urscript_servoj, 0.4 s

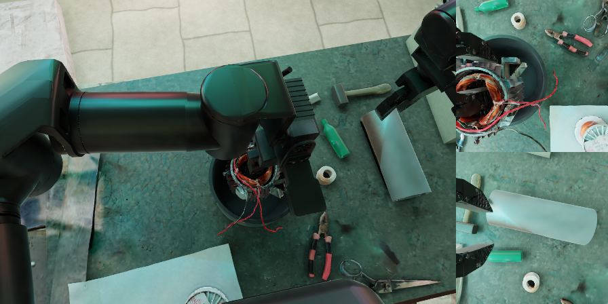R joints 65 -137 -42 -67 79 -65 -16, 475 -423 177, 0 0 -100, -32 95 0, 52. L joints -95 13 -98 -105 -1 9 -83, 336 -84 248, -1 0 -100, -12 99 1, 42. Camera 166 20 870, 33 -3 -94, -10 -100 0
servoj([1.1431, -2.3970, -0.7258, -1.1614, 1.3741, -1.1258, -0.2777]) # right
rq_move(126) # right
servoj([-1.6586, 0.2260, -1.7040, -1.8294, -0.0096, 0.1545, -1.4538]) # left
rq_move(151) # left

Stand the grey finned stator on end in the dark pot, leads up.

rq_move(124) # right
servoj([-1.6567, 0.2012, -1.7012, -1.7768, -0.0092, 0.1287, -1.4505]) # left
rq_move(255) # left
